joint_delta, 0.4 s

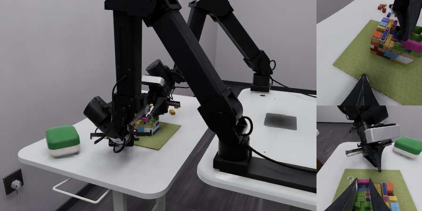R joints 37 131 57 41 -49 -29, 304 81 69, -1 94 -35, 100 2 1, 22. L joints -3 123 39 31 46 47, 347 156 12, 34 -75 -57, -91 -42 1, 0. Camera -72 841 409, 38 -86 -34, -91 -40 0

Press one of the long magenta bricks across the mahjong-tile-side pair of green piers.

R497498496501497497495 L500516502486485501500
